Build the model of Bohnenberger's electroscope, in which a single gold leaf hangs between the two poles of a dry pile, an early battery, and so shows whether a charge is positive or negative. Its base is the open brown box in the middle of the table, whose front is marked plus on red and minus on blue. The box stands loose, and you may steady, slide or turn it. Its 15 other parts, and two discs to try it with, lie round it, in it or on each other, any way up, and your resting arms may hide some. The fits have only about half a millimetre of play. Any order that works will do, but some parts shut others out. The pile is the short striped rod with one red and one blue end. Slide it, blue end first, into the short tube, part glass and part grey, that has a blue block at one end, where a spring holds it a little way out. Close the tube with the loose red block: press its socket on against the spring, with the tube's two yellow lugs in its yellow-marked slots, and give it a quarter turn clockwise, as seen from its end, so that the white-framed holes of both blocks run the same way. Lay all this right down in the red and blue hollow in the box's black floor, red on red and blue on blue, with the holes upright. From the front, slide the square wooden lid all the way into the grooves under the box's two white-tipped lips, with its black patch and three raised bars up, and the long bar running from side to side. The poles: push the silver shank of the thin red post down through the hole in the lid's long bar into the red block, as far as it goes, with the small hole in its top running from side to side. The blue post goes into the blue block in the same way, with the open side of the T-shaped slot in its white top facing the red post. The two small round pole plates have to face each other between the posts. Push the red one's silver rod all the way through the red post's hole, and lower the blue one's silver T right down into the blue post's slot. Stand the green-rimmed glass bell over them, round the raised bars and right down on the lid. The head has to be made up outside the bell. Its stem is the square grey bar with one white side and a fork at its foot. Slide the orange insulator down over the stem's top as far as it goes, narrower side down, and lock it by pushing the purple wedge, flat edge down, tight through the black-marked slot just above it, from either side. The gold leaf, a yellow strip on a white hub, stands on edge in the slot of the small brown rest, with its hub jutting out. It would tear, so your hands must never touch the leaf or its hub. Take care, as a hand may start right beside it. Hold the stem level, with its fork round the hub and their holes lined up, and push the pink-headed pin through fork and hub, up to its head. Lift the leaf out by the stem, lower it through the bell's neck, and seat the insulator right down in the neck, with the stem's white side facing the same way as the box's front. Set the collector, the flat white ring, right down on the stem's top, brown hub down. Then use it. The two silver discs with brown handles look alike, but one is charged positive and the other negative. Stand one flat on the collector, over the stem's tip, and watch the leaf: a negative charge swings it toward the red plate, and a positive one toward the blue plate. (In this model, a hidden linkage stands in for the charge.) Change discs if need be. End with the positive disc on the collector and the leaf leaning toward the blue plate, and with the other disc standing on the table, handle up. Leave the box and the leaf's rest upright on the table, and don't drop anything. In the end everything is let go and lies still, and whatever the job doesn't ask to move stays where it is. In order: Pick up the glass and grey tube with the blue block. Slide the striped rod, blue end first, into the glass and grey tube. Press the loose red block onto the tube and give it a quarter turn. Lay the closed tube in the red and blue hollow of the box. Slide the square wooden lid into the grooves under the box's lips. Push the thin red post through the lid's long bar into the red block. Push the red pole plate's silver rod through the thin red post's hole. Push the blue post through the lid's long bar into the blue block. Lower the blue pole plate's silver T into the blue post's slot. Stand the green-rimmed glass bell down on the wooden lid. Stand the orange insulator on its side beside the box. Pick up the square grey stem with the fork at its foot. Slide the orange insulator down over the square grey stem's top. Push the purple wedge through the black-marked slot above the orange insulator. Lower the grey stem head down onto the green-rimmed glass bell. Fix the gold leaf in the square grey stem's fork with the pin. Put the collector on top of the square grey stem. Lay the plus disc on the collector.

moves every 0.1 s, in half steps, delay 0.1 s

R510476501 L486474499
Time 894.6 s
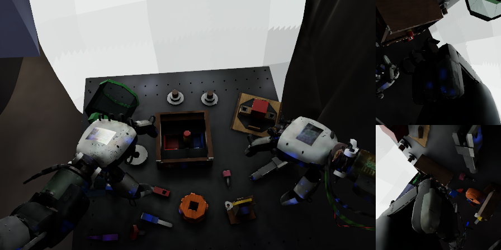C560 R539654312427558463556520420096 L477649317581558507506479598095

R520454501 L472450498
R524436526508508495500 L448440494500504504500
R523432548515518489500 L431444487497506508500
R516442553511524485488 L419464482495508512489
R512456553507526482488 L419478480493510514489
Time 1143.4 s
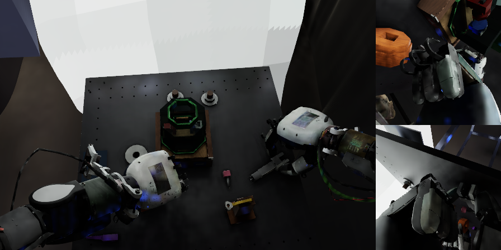C560 R548666324437569464550501414024 L479658301511599487579499562071

L498496502
L498498502
L498498502
L498496502
hold
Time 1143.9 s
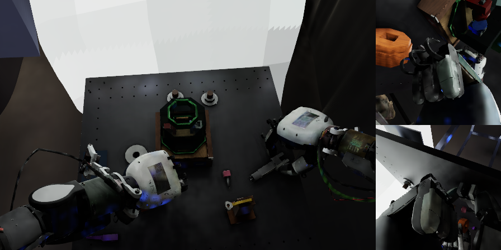C560 R548666324437569464550501414024 L479658301511599487579499562071

L498496502
hold
hold
L500496502
L500496502
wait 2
L498506502
L496512502
L494518500
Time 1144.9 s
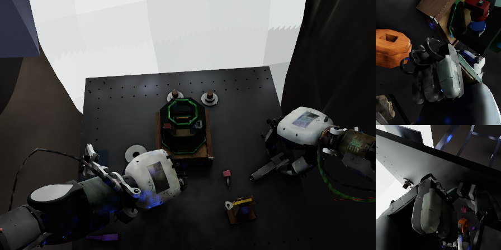C560 R548666324437569464550501414024 L477659302511599488578499562071

L496518498
L500518498
L500514498
L502506496498500498489
L502502494498500498489
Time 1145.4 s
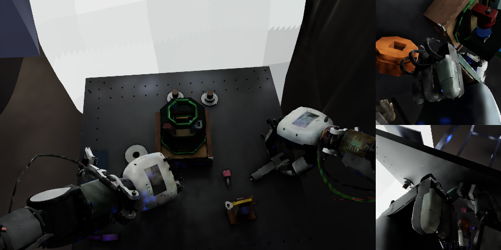C560 R548666324437569464550501414024 L477662301511599487578499563071

L502500496498500500488
L502500498500500500491
L502498500500500500495
hold
hold
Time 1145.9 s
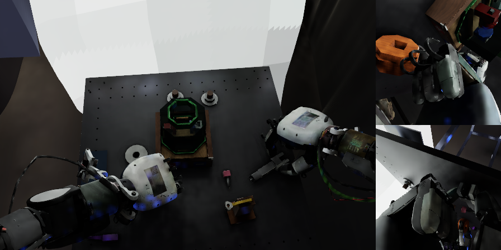C560 R548666324437569464550501414024 L477662301512598486578500563059

hold
hold
L500500500500500500494
L500500500500500500494
hold
hold
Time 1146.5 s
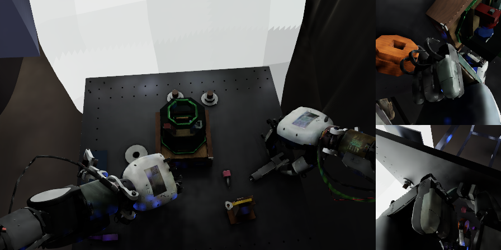C560 R548666324437569464550501414024 L477662301512598486578500563056

hold
hold
L500500500500500500495
L500500500500500500495
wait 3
L500500500500500500460
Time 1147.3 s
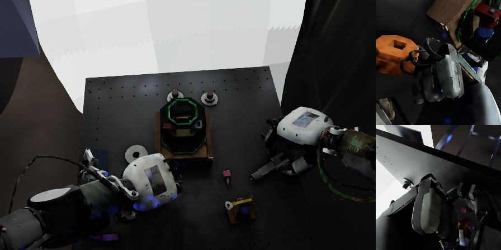C560 R548666324437569464550501414024 L477662301512598486578500563055

L500500500500500500460
L500500500500500500460
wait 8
R498472500500500502490 L500482500
R494444498500500504490 L500464500
R476430496499498518490 L496450504502502496490
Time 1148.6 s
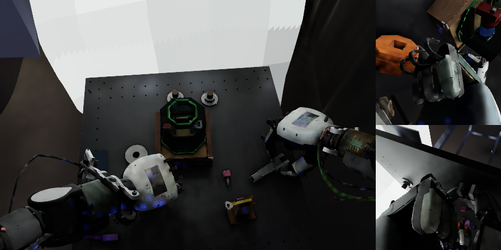C560 R547662323437567462551499414024 L477660300512598484578501563055

R460432493496498528490 L489446507504500494490
R451442486494496534490 L476434504501500490490
R445446484493496538490 L470420502495500484490
R449456484494496534490 L462416505497500482490
R457464485494496528490 L459418507497498482490
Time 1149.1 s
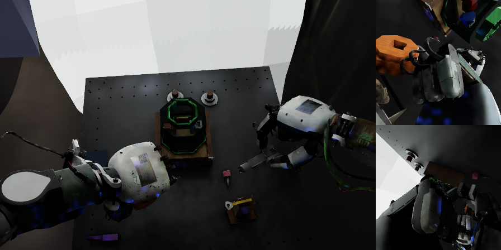C560 R537648320421545458551509414024 L475644298523595479579494561055

R459468485494496526490 L458422505495496482490
R473480490497498516490 L471450506501498488490
R473480490495498516490 L473450506499498488490
R467474488492496521490 L472440498491498483490
R459466485494496528490 L472424502494500477490
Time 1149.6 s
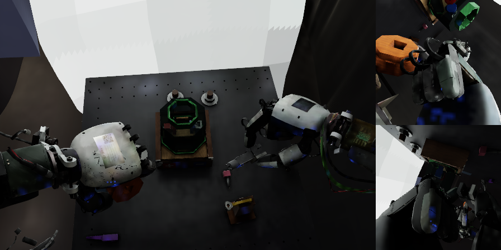C560 R530642318416531455550513415024 L469632298533591474577489562055

R451460482492496531490 L472418504494498471490
R443456480489496535490 L474412502490498467490
R438452477489496539490 L482418501489498463490
R436452475489494539490 L490424503489498463490
R436452475489494539490 L494434500487498465490
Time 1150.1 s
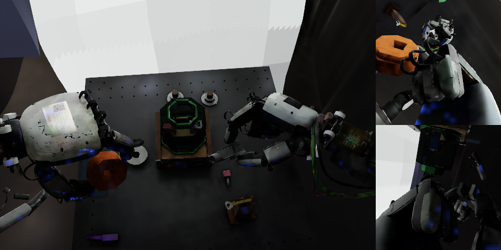C560 R517630314412500452547521414024 L465611296559573464571475565055

R436452475489494539490 L498438500489500465490
R436452473489494539490 L504442498485500463490
R436452473489494539490 L506446498485500465490
R436450473489494541490 L506454498484500467490
R436450473489494541490 L508452497484502467490
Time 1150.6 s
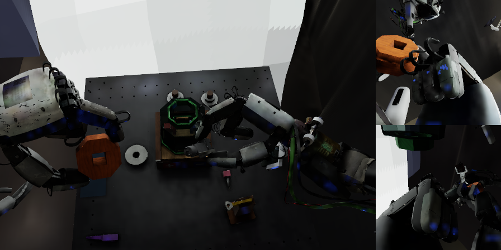C560 R504620310418471451542528414024 L466597296577549458562462569055

R457470481492494525490 L514462497482502467490
R479488488497496510490 L520466497482502467490
R494498498 L529484494482502469490
R500496502 L536492495484502469490
R500496502 L551508492480504468490
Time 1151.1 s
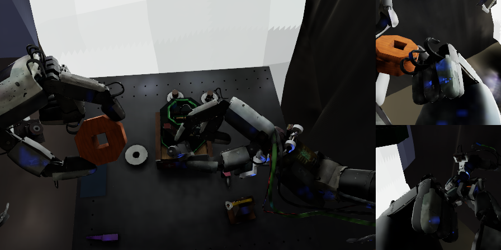C560 R497615306425457450541530414024 L470587296587518455548453574055

R500496502 L561516490480506468490
R500496502 L563524489480508470490
R500496502 L559524488484506475490
L549522492487506481490
L537516493491506485490
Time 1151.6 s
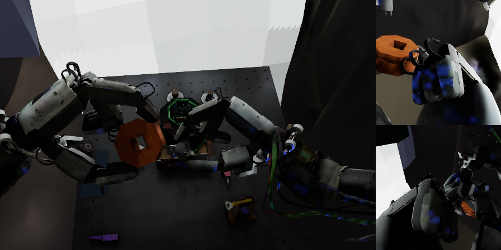C560 R497615306425457450541530414024 L483590296588489453537452580055

L526514498495504490490
L518512501497502492490
L514512503496500494490
L512512503496502494490
L512512503498502494490
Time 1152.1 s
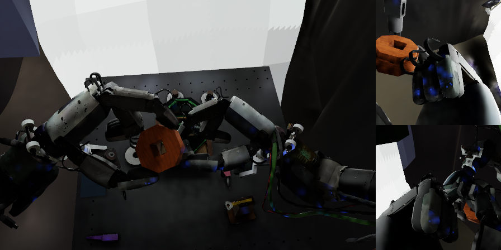C560 R497615306425457450540530414024 L488592296586483452535452581055

L512512505
L510510505498500496490
L506504502
hold
hold
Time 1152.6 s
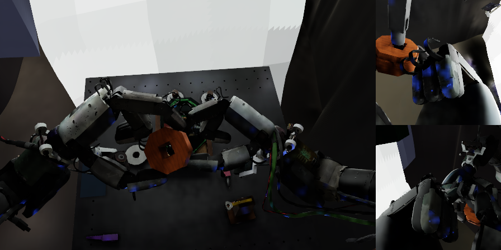C560 R497615306425457450540530414024 L490595296585480452534452581055

hold
hold
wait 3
L496506502498498502490
L494512504494496502490
L496510502
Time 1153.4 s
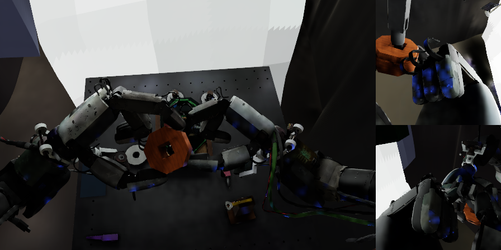C560 R497615306425457450540530414024 L489595297586479453534453582055

L498504500
hold
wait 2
L500500498
L502500498
L504504502
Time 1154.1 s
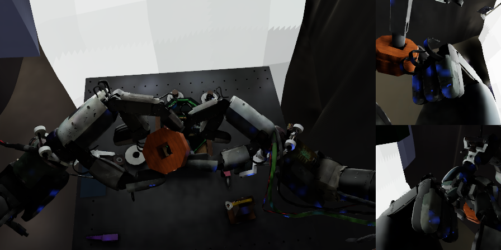C560 R497615307425457450540530414024 L489596297586479454533455583055

L504508504
L504510504
L504510504
L504510506
L504510506
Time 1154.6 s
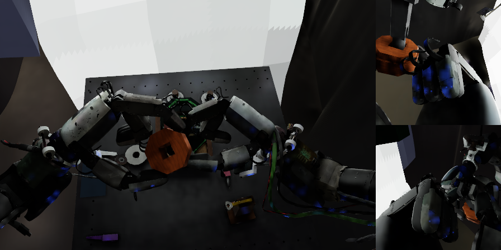C560 R497615307425457450540530414024 L490598297586479454533454583055

L504510506
L504512504
L504512504
L504510504
L504510506
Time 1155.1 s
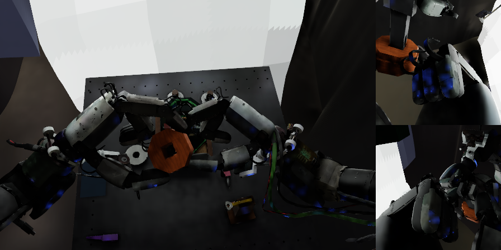C560 R497615307425457450540530414024 L490600299586479454533454583055

L504510506
L504508504
L502506502
hold
hold
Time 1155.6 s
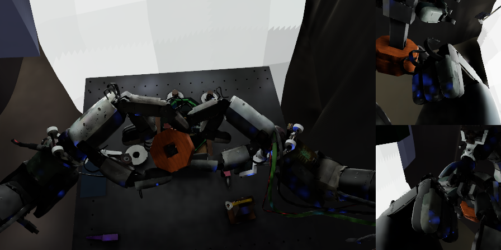C560 R497615307425457450540530414024 L491601299586479454533454583055

hold
L502506502
L504510506
L504510504
L504510504
L504512506
L504510504
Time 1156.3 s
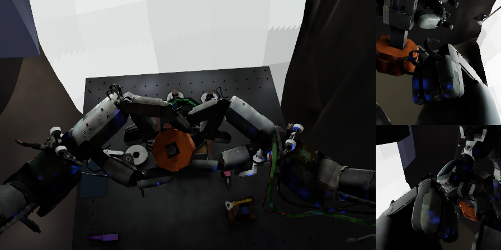C560 R497615307425457450540530414024 L491603300586479454533454583055

L504510504
L504512506
L502510504
L504510504
L504512506
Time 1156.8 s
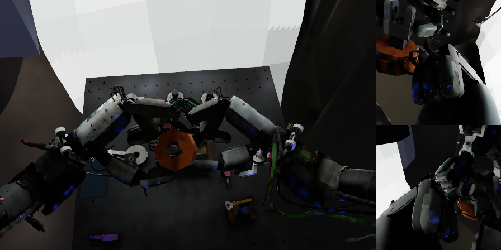C560 R497615307425457450540530414024 L492606302586479454533454583055

L504510504
L504510504
L504512506
L504508504
L504510504
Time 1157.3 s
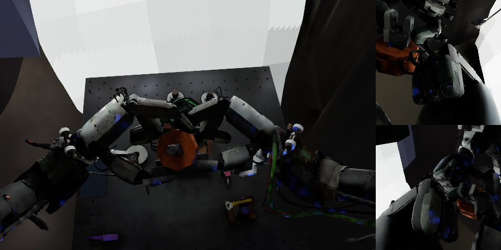C560 R497615307425457450540530414024 L493608303586479454533454583055

L504512506
L504510504
L504512504
L504514506
L504514506
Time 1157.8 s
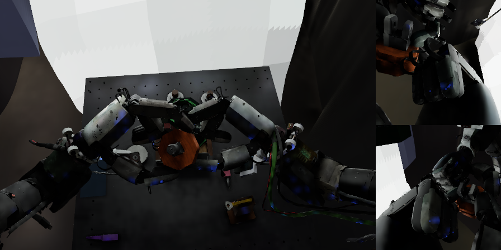C560 R497615307424458450540530414024 L493609304586478454533453582055

L504510504
R500496498 L502510502
R500496498 L502508502
R500496498 L502508502
L502508502
L502508502
L502508502
L502508502
L502508502
L502506502
L500506502
L500500500500500500490
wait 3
L500502500500500500526
L500502500500500500526
